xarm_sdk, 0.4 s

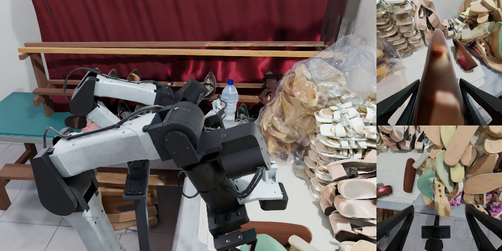R 269 -268 305, 45 2 -89, 0 -100 -3, 98. L 290 177 185, 72 -44 -53, -50 -86 2, 73. Camera 159 -651 763, 2 85 -52, 100 -3 0
right.set_servo_cartesian([269.3, -268.2, 304.7, -178.4, -26.8, -0.7])
right.set_gripper_position(850)
left.set_servo_cartesian([290.4, 177.1, 185.3, 177.6, -57.7, -28.3])
left.set_gripper_position(630)

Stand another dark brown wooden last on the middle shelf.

right.set_servo_cartesian([269.3, -268.1, 304.7, -178.3, -26.8, -0.6])
left.set_servo_cartesian([323.8, 288.4, 186.0, 180.2, -58.6, -9.3])
left.set_gripper_position(274)
